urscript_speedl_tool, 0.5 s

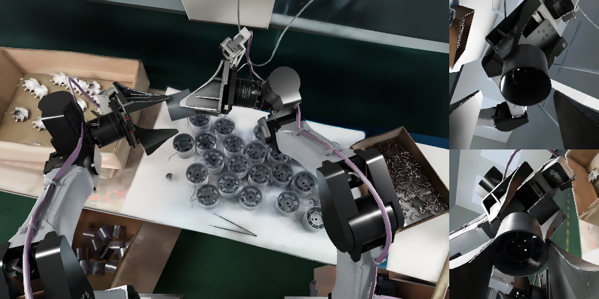R -76 552 350, -99 -14 8, -10 91 40, 55. L -117 557 324, 85 11 51, -13 -90 41, 79. Camera 814, 0 91 41, 100 0 0

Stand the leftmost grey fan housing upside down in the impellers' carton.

speedl(in_tool([0.000, 0.000, 0.000, 0.00, 0.00, 0.00]), a=5) # right
rq_move(150) # right
speedl(in_tool([-0.006, 0.005, 0.025, -0.02, 0.01, 0.01]), a=5) # left
rq_move(26) # left
